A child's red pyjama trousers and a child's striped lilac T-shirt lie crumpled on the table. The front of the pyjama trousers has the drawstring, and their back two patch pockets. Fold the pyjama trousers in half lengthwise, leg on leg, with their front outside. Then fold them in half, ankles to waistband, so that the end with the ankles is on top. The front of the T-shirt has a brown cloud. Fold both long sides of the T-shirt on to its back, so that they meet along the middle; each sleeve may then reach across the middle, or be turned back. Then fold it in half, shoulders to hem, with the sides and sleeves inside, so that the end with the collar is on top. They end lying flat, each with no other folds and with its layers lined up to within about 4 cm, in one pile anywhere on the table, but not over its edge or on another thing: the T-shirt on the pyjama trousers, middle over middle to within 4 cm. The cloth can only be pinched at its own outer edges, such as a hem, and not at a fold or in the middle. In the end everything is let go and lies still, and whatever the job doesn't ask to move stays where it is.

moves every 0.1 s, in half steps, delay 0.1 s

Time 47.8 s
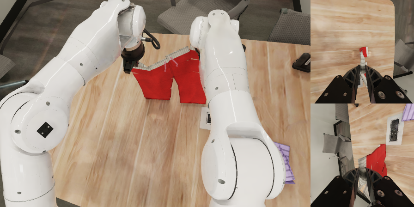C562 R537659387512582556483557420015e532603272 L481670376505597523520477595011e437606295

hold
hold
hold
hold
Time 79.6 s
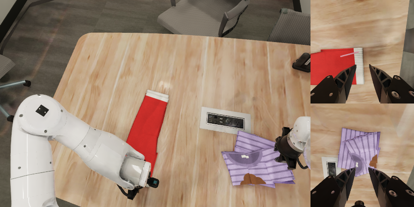C562 R610722310500600500488500401035e583617249 L479751289500600501471501404033e422639311

L506530501e543492501
L505526503498498500500e549478498
L504524507
L503524504
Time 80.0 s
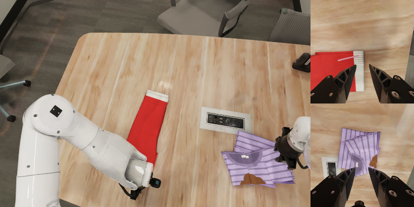C562 R610722310500600500488500401035e583617249 L481757289500600500472500404033e429638311

L504520499e533494499
L502516500e534486497
L499512504
L500512502
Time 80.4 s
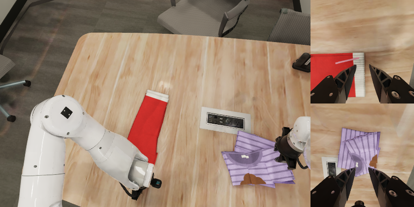C562 R610722310500600500488500401035e583617249 L481761289500600500472500404033e434638311

L502512500
L500514498e520498498
L500512500e520496498
L498506502502500502466
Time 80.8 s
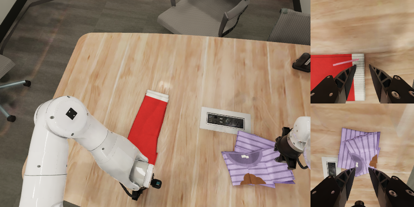C562 R610722310500600500488500401035e583617249 L481763289500600500472500404033e436639311

L500500502500498500466
L502500500500500500480
L502500500500500500489
L502500500500500500489
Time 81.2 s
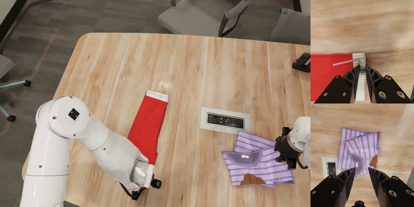C562 R610722310500600500488500401035e583617249 L481764289500600500472500404012e437638311

L502500500500500500489
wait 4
L475496516500510500490
L451492531500522500490
L437490540500524500490
L437490540500526500490
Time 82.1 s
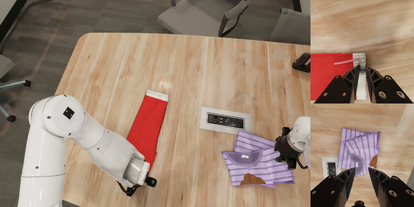C562 R610722310500600500488500401035e583617249 L476763293500600500462500408012e434634310

L436490538500526502490
L434490536500526502490
L433492532500526500490
L431492533500526500490
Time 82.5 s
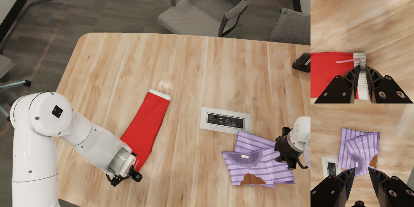C562 R610722310500600500488500401035e583617249 L464761300500600500443500418012e429626307

L430494529500526502490
L430494529500526502490
L432496527498526502490
L430496529500526502490
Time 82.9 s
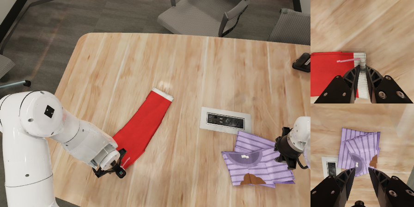C562 R610722310500600500488500401035e583617249 L451760306500600500427500431012e426621305

L431496533500524500490e475486489
L431496533500522500490e474490491
L434498536500522500490
L436498536500520500490
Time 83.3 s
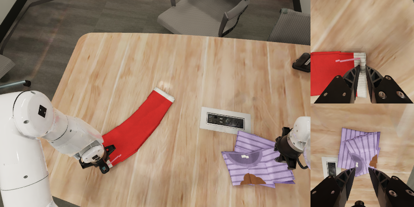C562 R610722310500600500488500401035e583617249 L438760312500600500416500446012e422618303

L434498538502520502490
L434498538502520502490
L433500532500520500490
L431500531500520500490
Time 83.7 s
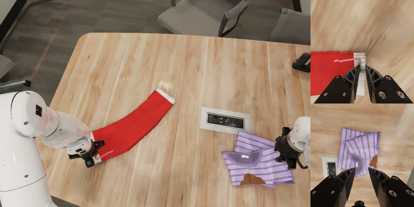C562 R610722310500600500488500401035e583617249 L425760320500600500408500461012e419618302

L429502521500518502490
L427504513500516502490
L427506501498508500490
L425506493
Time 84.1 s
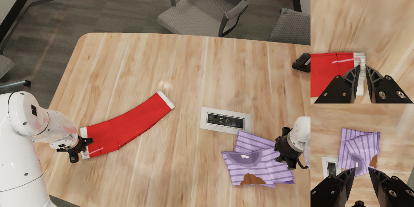C562 R610722310500600500488500401035e583617249 L412760324500600501403500474012e415619302

L427508483
L428508476
L429510472
L429510472500496502490
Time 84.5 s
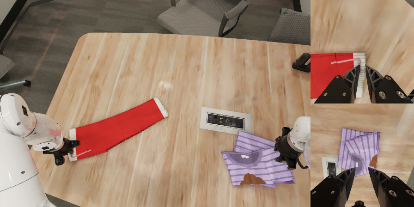C562 R610722310500600500488500401035e583617249 L398761321500600500403501474012e409621301

L430510470
L430508470
L457506480498498500523
L484502491498498500523
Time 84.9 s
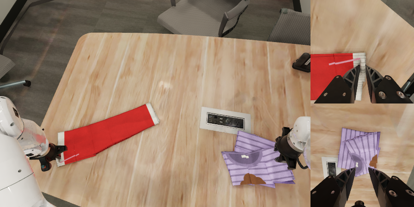C562 R610722310500600500488500401035e583617249 L385763316500600500404500473014e404623300

L500500498500500500517
hold
hold
hold
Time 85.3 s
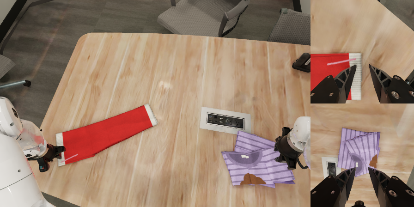C562 R610722310500600500488500401035e583617249 L384763316500600500404500473033e403623300

hold
L502458500
L504414501
L523400520
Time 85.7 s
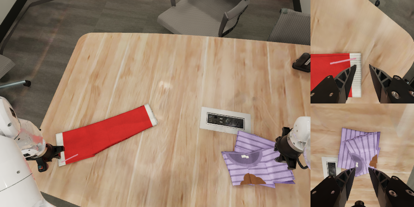C562 R610722310500600500488500401035e583617249 L385758315500600500404500473033e405619298

L539408529
L553416538
L558420541
L536454527
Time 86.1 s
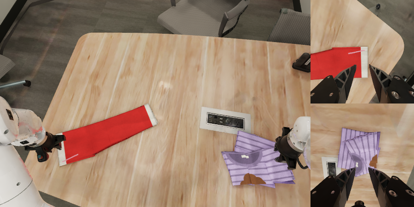C562 R610722310500600500488500401035e583617249 L393739321500600500404500472033e413605291

L513486512
L500500500
hold
L527500513
L552502526502498500500
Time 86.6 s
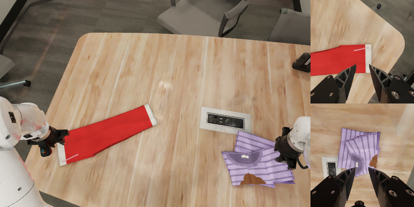C562 R610722310500600500488500401035e583617249 L397736324500600500404500472033e417602289

L565502535
L562502534502500500500
L564500534502500500500
L564502534502500500500
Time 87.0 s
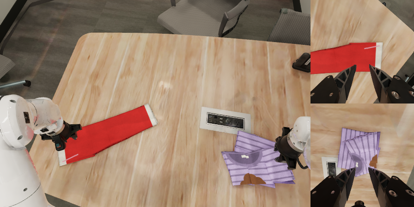C562 R610722310500600500488500401035e583617249 L409736330500600502404501471033e423603291

L565502535504500499500
L564504534
L564504534502500500500
L565506535502498500500
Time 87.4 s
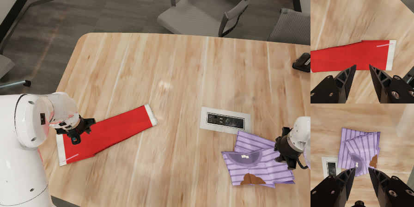C562 R610722310500600500488500401035e583617249 L422737337501600504405502469033e429604293

L565506535504500499500
L564506534
L564508534504500501500
L565508535
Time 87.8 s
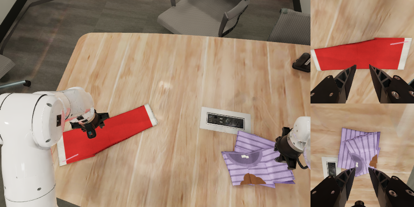C562 R610722310500600500488500401035e583617249 L435738343501600505405503468033e436607296

L564510534502500500500
L564510534504498499500
L564512534
L565512535
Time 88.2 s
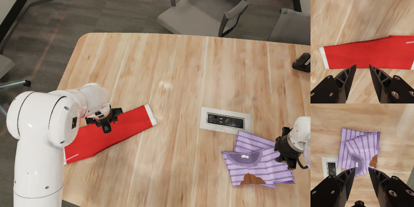C562 R610722310500600500488500401035e583617249 L447740350501600507406503467033e442611298

L567512535504500499500
L566512533
L564514534504500499500
L566514533
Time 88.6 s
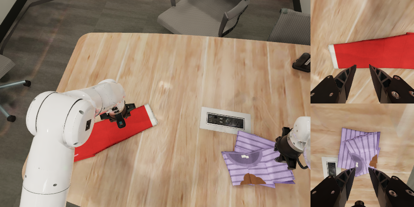C562 R610722310500600500488500401035e583617249 L460742357501600509406504466033e448617300

L566516533502498500500
L566516533504498499500
L566518533
L564518534504500499500
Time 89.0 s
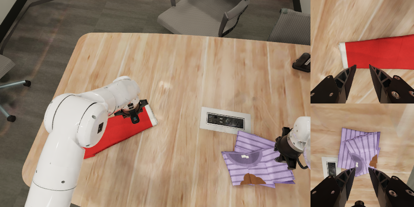C562 R610722310500600500488500401035e583617249 L472746363501599511407505465033e453625303

L541510522
L536508517
L537510521502498500500
L543512520
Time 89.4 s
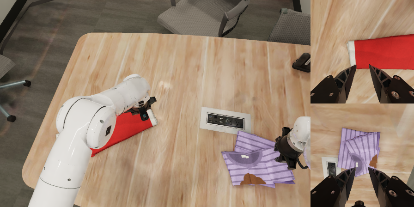C562 R610722310500600500488500401035e583617249 L481748368501599512407505464033e456631304

L525506511
L522504510e495518507
L522506510e493520508
L523506512
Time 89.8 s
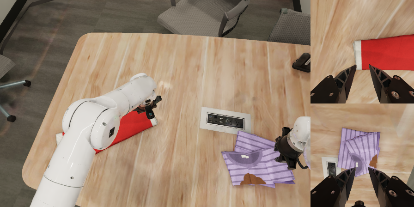C562 R610722310500600500488500401035e583617249 L486749370501599513407505465033e457636305

L517504511502498498500
L514504507
L513504505
L513504505
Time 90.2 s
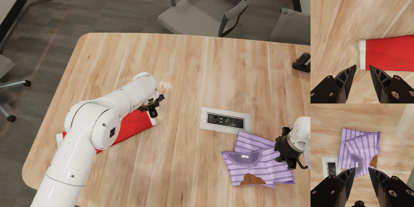C562 R610722310500600500488500401035e583617249 L489750372502599513407507464033e457640306

L515504505
L515504503
L511502502
L506500499
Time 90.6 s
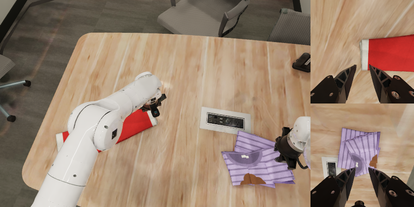C562 R610722310500600500488500401035e583617249 L491751373502599514407507463033e458642306

hold
hold
hold
hold
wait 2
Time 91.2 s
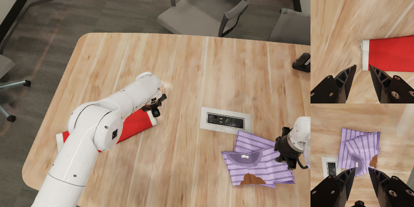C562 R610722310500600500488500401035e583617249 L491751373502599513407507464033e458643306

hold
L496520511
L494536520502498500500
L491530514
L491522514
L491524516
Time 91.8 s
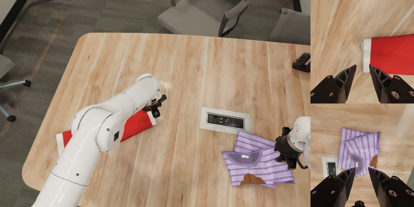C562 R610722310500600500488500401034e583617249 L492756375503599514407508463033e458649307

L490528510
L492520510
L491516508
L493514506
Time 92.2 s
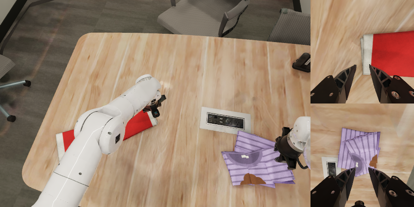C562 R610722310500600500488500401034e583617249 L491760377503599514407508463033e458655307

L493514504
L493512506
L493512504
L495512503
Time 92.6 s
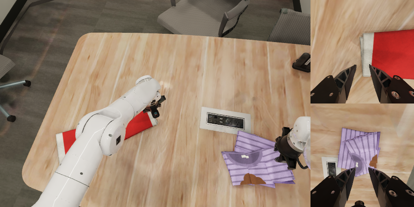C562 R610722310500600500488500401034e583617249 L491763377503599514407508463033e458658307

L495508503500498502466e492518502
L495504503500500502466e490512502
L498500502500498498481
L496502501500498500489
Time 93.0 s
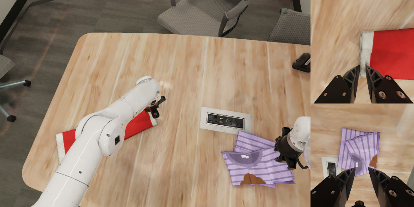C562 R610722310500600500488500401034e583617249 L491764378502599514407507463012e457660307

L496502501500500500489
L496502501498500500489
L496502501
hold
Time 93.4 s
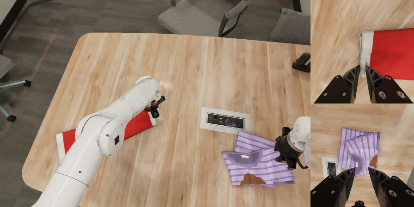C562 R610722310500600500488500401034e583617249 L490764378502599514407507463012e457661307

hold
hold
L487454495
L473408489
